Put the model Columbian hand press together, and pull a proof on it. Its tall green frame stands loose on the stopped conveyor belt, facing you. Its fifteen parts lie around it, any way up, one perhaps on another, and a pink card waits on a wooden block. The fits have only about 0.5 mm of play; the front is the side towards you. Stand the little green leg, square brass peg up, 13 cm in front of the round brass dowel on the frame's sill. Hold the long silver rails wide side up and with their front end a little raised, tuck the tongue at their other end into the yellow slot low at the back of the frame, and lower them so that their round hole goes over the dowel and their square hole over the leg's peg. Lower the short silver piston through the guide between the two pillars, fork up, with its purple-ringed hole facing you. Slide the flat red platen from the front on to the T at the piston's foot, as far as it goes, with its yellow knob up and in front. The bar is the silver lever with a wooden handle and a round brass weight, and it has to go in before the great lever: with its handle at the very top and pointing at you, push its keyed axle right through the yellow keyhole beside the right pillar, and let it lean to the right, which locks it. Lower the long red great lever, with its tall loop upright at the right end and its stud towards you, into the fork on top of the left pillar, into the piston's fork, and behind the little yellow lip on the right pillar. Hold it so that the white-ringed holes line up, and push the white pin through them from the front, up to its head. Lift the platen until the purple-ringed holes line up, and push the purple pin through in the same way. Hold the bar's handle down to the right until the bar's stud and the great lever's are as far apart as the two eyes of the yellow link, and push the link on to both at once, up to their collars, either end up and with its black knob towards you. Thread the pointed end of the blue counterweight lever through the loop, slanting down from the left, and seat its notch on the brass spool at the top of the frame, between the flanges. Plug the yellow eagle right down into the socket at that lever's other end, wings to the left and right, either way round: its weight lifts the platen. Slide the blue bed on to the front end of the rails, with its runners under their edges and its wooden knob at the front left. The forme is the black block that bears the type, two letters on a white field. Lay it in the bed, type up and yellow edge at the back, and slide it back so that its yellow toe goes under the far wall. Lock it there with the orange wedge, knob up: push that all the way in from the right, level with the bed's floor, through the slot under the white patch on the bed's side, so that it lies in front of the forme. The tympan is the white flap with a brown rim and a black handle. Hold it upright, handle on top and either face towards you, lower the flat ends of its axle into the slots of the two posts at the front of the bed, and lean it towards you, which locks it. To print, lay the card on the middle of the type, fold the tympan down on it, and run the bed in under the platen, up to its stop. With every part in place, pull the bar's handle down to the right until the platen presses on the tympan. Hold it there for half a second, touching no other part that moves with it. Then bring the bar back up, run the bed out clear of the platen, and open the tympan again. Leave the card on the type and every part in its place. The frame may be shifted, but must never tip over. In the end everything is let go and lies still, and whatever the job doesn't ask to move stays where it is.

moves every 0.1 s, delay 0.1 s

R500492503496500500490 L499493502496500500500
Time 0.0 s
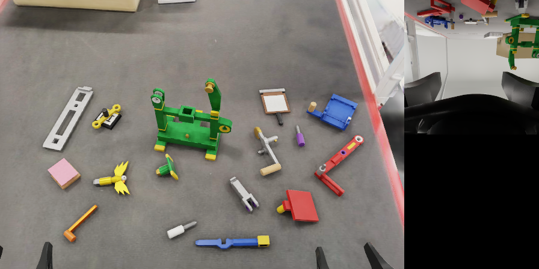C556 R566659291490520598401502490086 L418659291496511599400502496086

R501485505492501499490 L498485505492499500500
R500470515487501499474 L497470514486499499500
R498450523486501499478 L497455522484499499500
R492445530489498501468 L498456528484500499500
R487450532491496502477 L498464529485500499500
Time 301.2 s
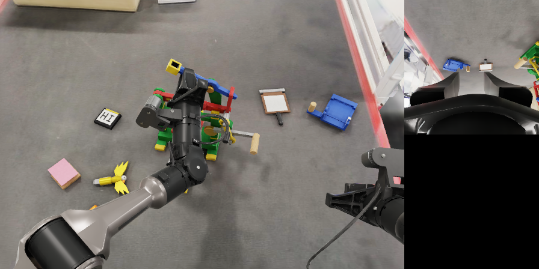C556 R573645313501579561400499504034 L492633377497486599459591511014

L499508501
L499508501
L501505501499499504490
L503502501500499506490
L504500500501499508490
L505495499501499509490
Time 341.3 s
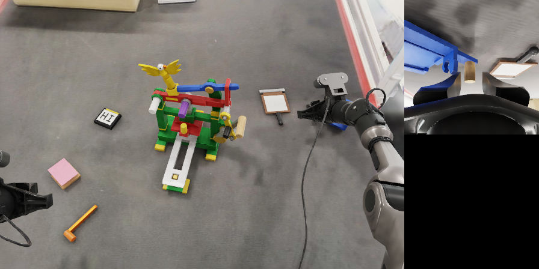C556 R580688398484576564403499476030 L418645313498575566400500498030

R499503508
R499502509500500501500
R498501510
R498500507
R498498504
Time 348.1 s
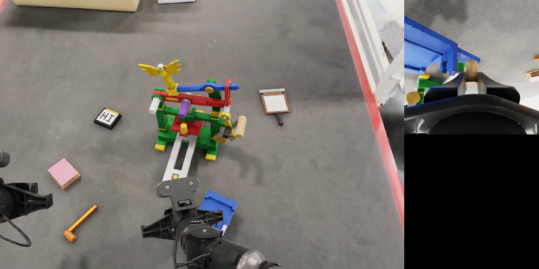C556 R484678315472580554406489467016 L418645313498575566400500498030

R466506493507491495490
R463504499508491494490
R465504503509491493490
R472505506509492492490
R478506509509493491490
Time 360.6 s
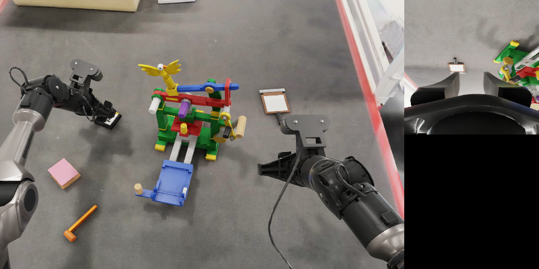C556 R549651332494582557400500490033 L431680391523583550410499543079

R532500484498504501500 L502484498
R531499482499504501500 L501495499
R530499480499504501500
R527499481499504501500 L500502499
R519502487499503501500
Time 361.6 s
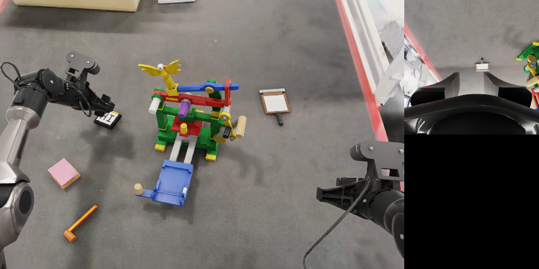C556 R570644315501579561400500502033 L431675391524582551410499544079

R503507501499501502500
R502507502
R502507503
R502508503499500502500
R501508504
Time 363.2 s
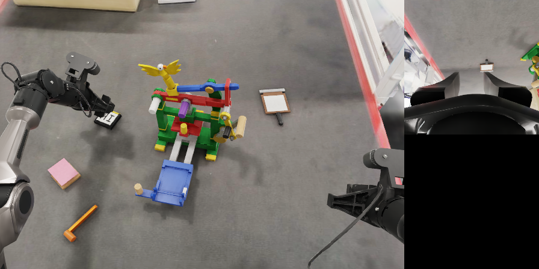C556 R574645313502579561400499504033 L431675390524582551410499544079

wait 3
L498510503499500501500
L497521506498499502500
L496529507497499502500
L496535507497499502500
L496535507497499502500
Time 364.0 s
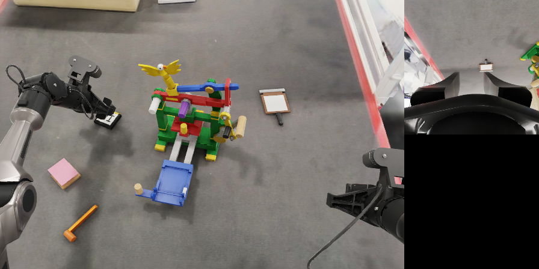C556 R573645313501579561400499504033 L430682392523584549410499543079

L496532507497499502500
L497524505497499502500
L497520505
L498516505
L499514505
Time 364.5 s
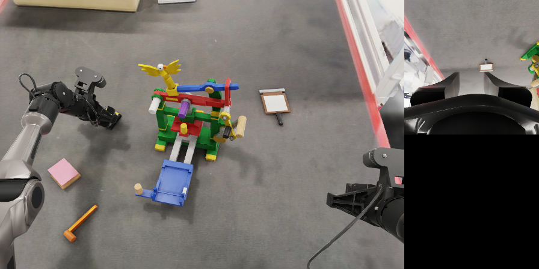C556 R573645313501579561400499504033 L430692393521586547409499542079

L499513504499500501500
L500510504
L502508504
L503507504
L505507505499500500500
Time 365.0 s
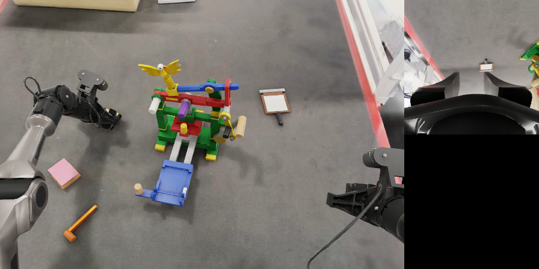C556 R573645313501579561400499504033 L429696395521586547409499542079

L506506504
L505505502
L504504499
L503503497
L503502497
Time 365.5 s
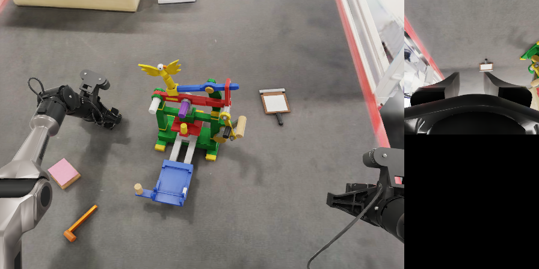C556 R573644313501579561400499504033 L430698397521585548409499542079

L503502497
L503502497
L502502497
L501501498
hold
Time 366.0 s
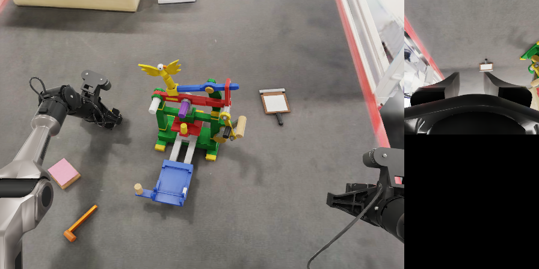C556 R573644313501579561400499504033 L431698396521586547409500542079

hold
hold
hold
L500500500500500499460
L500500500500500499460
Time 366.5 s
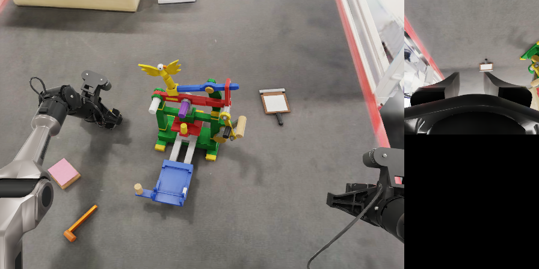C556 R573644313501579561400499504033 L431698396521586546409500542072

L500500500500501500460
L500500500500501500460
L500500500500500500460
L500500500500500499460
hold
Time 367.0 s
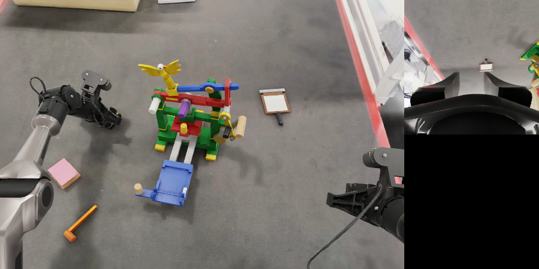C556 R573644313501579561400499504033 L431698396521586546409500542059

hold
hold
hold
L499481503503500501490
L498462507506499501490
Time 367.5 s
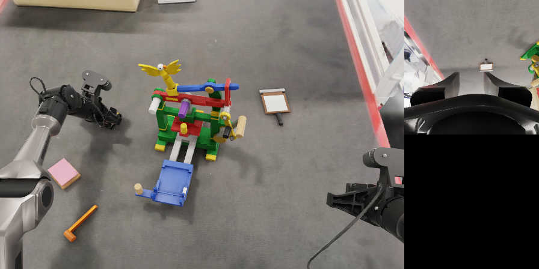C556 R573644313501579561400499504033 L431698396522586546409500542059

L505454502506499501490
L511448498505498501490
L520457487502497501490
L528469478500495501490
L528479476499495501490
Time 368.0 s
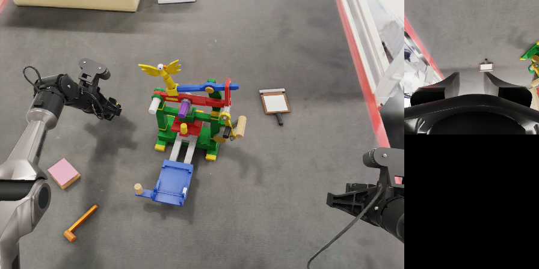C556 R573644313501579561400499504033 L435685394521585548409499541059

L526484475500495501490
L523484474501495501490
L521483474502495501490
L522485473502495501490
L523488472502495501490
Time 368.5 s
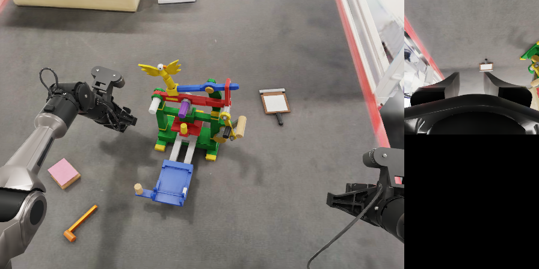C556 R573644313501579561400499504033 L446680380518588544407501536059

L523491473502495502490
L525495474502496502490
L527497475503496503490
L527499476503496503490
L529500478503497502490
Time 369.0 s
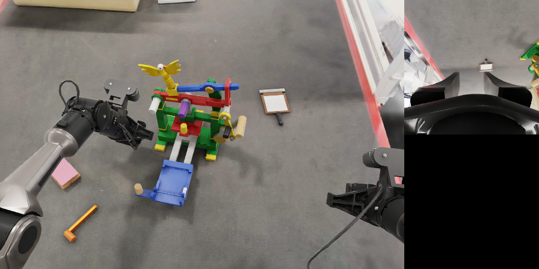C556 R573644313501579561400499504033 L457677366514589544405500530059

L530500479503497502490
L531501479504497502490
L521501487504498502490
L520500486504499502490
L522500483505499501490
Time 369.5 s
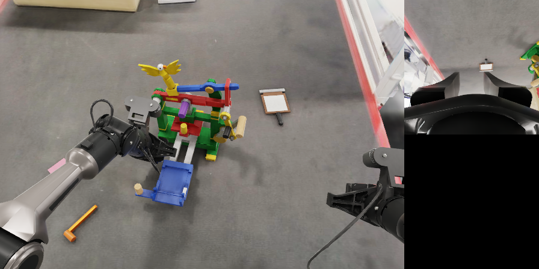C556 R573644313501579561400499504033 L469677355512589544403500526059

L524500479505498501490
L522500483505499501490
L518502486504499501490
L514503489503500501490
L511504490503500502490
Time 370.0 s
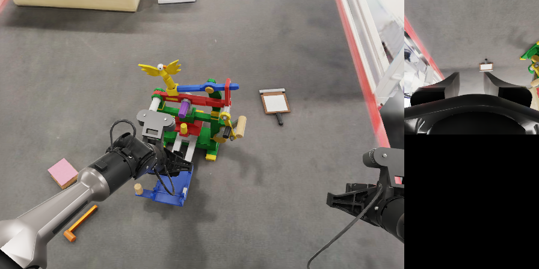C556 R573644313501579561400499504033 L478676344512588547402501522059

L509505492503500502490
L508505495503500502490
L506505497503501502490
L505504499503501503490
L504504499503502503490
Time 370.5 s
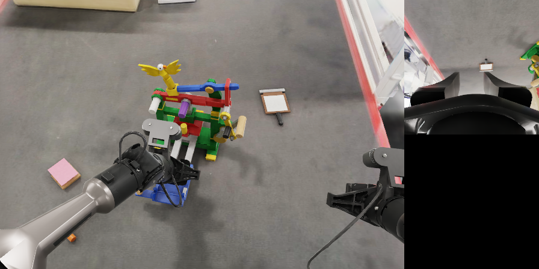C556 R573644313501579561400499504033 L482676339512587547402503520059

L504505499503502503490
L504505498503501503490
L502506500503501503490
L501505503503502503490
L499505505503502503490
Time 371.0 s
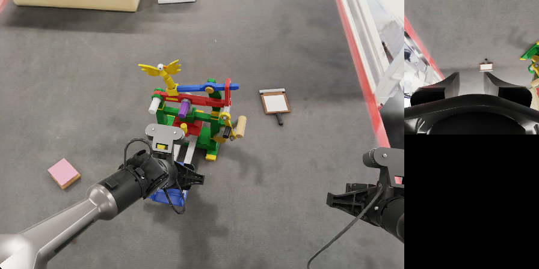C556 R573644313501579561400499504033 L484676337512587547402503519059

L499504506503502504490
L498504506503502504490
L498504506503502504490
L499505505503502503490
L500505503
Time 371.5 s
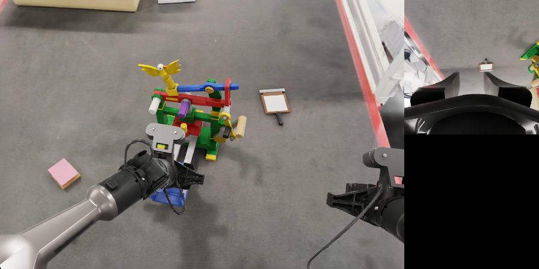C556 R573644313501579561400499504033 L484675338511586550402501520059

L500505501
L499504500
L499502500
hold
hold
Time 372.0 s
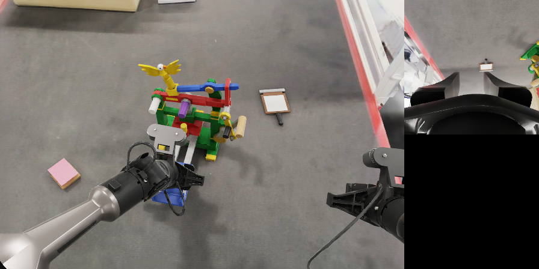C556 R573644313501579561400499504033 L484677338511586550402500521059

hold
L500503500
L500506499499500500490
L499511499
L499514499
L499513499499499500490
L499511500
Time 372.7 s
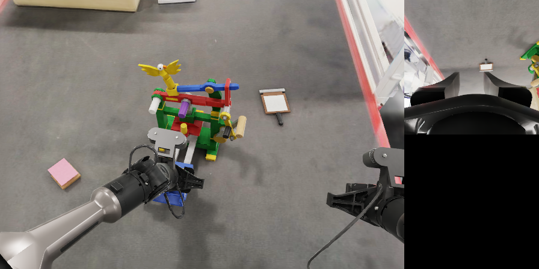C556 R573644313501579561400499504033 L483681338511587549402500521059

L499509500
L500507500
L500507500
L500507500
L500506501
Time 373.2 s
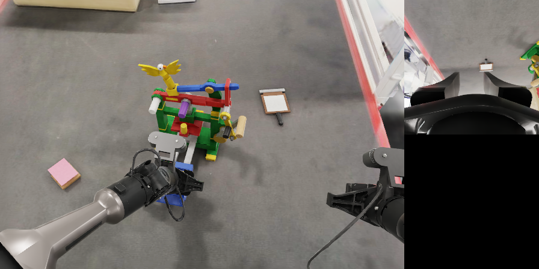C556 R573644313501579561400499504033 L483684338510586549402500521059

L501506501
L500505501
L500503500
L500503499
L500503499
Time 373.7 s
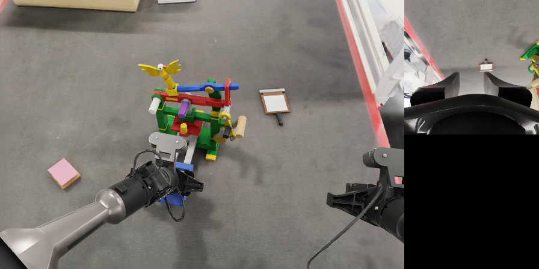C556 R573644313501579561400499504033 L483685339510586550402500521059

L500502499
L500503499
L500502499
L500502499
L500502499
L500502499
L500502499
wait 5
L502499501501501500490
L503497503
L502496505
L500496506501500499490
L500496509
L501496510
L502496511
L502496511
L502496511
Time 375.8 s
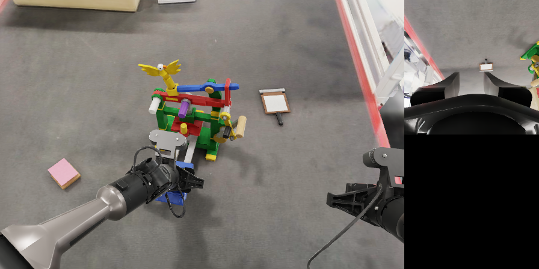C556 R573644313501579561400499504033 L484685341511586550402501521059

L502497510
L502498510
L502498510
L502499507
L502500503500501501490
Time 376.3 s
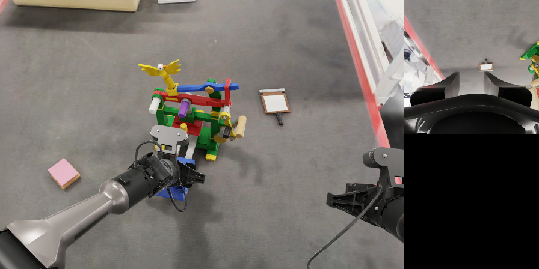C556 R573644313501579561400499504033 L484685344511586550402501521059

L502500502
L501500502
L501500502
L501500502
L501500502
L501500502
L500500502
L501500502
L497506497498500503514
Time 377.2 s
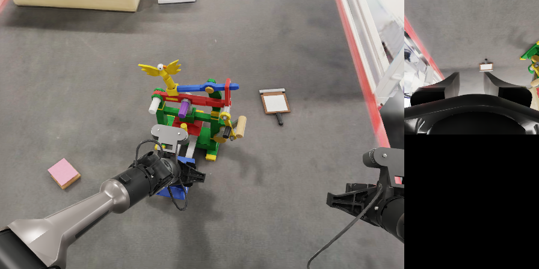C556 R573644313501579561400499504033 L484685344511586550402501520059

L493513493495500504511
L494513492495500503523
L494507492496500502515
L493507493497500502507
L495502496
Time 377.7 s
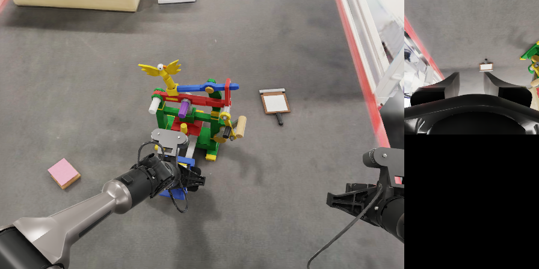C556 R573644313501579561400499504033 L484689342510588546402501519084

L497490491499501503500
L498482484499502504500
L495475481499502504500
L493470482499502503500
L489469492500501502474
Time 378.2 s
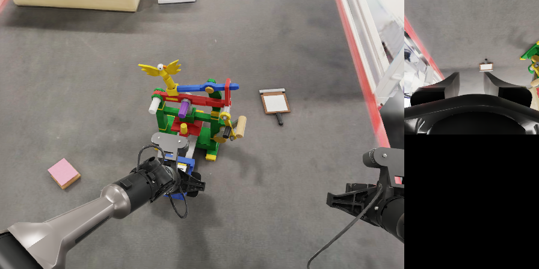C556 R573644313501579561400499504033 L484686338509589545402500519084

L486471500501501502474
L486474502501501502463
L484472502501502502463
L472474496499503506460
L460476490497505510460
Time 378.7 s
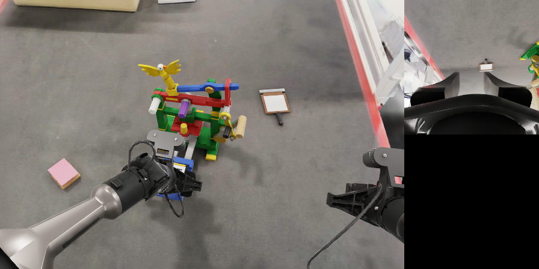C556 R573644313501579561400499504033 L482682335509590542402500522074

L462479492498504509460
L456482488496505511490
L451485484493505512490
L445486478491505514490
L453488480492502511490
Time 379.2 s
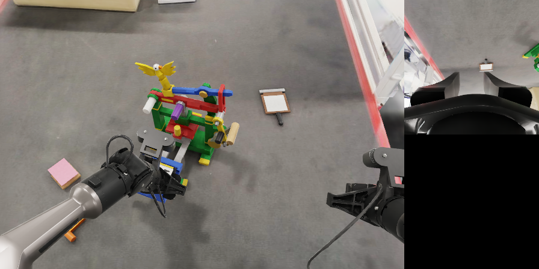C556 R573644313501579561400499504033 L473677333507592539406493534074

L455491478491502511490
L453493476490504513490
L450495473488506514490
L447496469487507516490
L442505467483510516490
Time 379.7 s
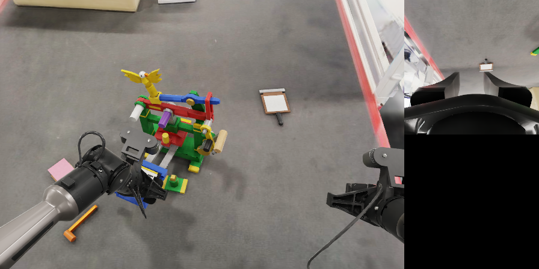C556 R573644313501579561400499504033 L463674328505594533408492538074

L439515466480513517490
L442519468479514516490
L444525473479515514490
L448528477480515511490
L451533477479514509490
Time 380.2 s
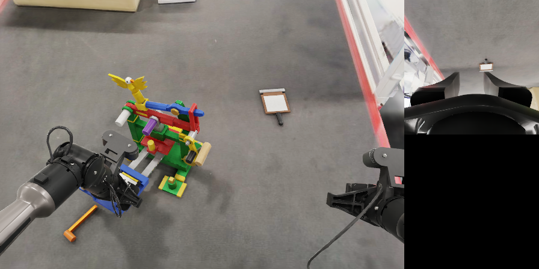C556 R573644313501579561400499504033 L451676326504597524413492548074

L457533476480510509490
L458536474480507509490
L459537474480506508490
L459536474481506508490
L461534475482505508490
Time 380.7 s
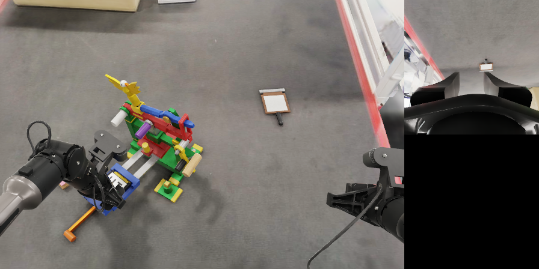C556 R573644313501579561400499504033 L444679327507598519419494558074

L464531476483504507490
L467528477484503506490
L469525478485503506490
L471522479486502505490
L475519480487502504466
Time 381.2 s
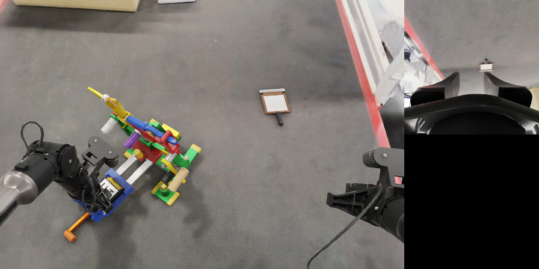C556 R573644313501579561400499504033 L437685326505599512422496563061

L480516480488501503468
L482516480488500504468
L482515479488500504468
L483515479488499504490
L483515479488499504490
